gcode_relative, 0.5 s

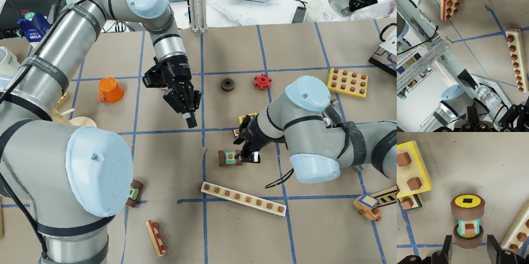R 440 -106 96, 0 35 -94, -100 2 1, 44. L 469 21 225, -90 -26 -35, 44 -57 -70, 0. Camera 177 -20 802, 42 4 -91, -2 -100 -5

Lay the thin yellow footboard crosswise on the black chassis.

T1 G91 G1 X1.1 Y-0.3 Z-0.6 A-0.1 B0.0 C-0.7 S43.4
T2 G91 G1 X0.0 Y0.0 Z0.0 A0.0 B0.0 C0.0 S0.3
